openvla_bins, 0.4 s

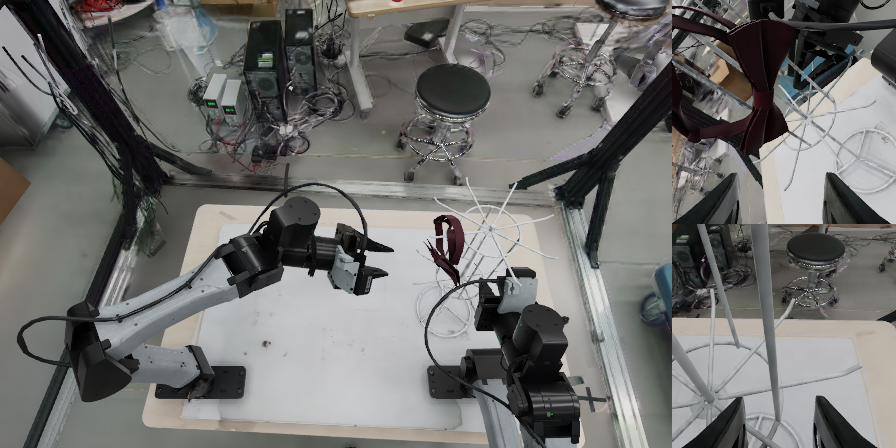R 306 119 758, 0 -59 81, 100 -1 -1, 35. L 84 65 685, 96 14 25, -19 96 20, 42. Camera 962, -2 -49 -87

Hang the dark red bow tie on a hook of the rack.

143 136 121 124 142 152 93 121 128 127 128 128 128 109
